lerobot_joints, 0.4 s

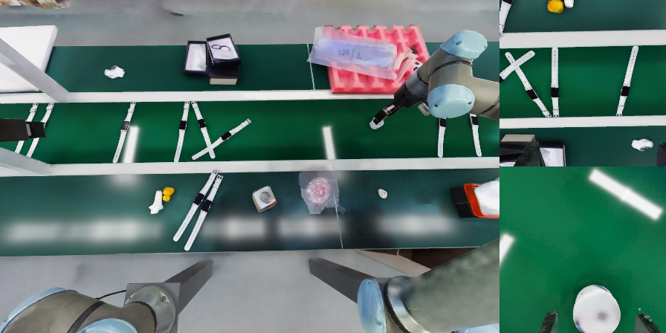R joints 72 -61 98 -127 -90 -48, 630 -436 51, 0 0 -100, -52 85 0, 61. L joints 73 -126 111 -103 -82 -14, 376 437 438, 49 1 -87, 1 100 1, 88. Camera 221 80 707, 32 -1 -95, -2 -100 0
{"right_j1.pos": 72.1, "right_j2.pos": -61.2, "right_j3.pos": 97.7, "right_j4.pos": -127.3, "right_j5.pos": -90.4, "right_j6.pos": -48.3, "right_grip.pos": 70, "left_j1.pos": 72.7, "left_j2.pos": -126.4, "left_j3.pos": 110.9, "left_j4.pos": -103.3, "left_j5.pos": -82.1, "left_j6.pos": -13.7, "left_grip.pos": 100}

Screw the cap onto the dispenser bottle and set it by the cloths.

{"right_j1.pos": 72.0, "right_j2.pos": -59.3, "right_j3.pos": 99.5, "right_j4.pos": -130.9, "right_j5.pos": -90.3, "right_j6.pos": -48.5, "right_grip.pos": 70, "left_j1.pos": 72.7, "left_j2.pos": -126.4, "left_j3.pos": 110.9, "left_j4.pos": -103.3, "left_j5.pos": -82.1, "left_j6.pos": -13.7, "left_grip.pos": 100}
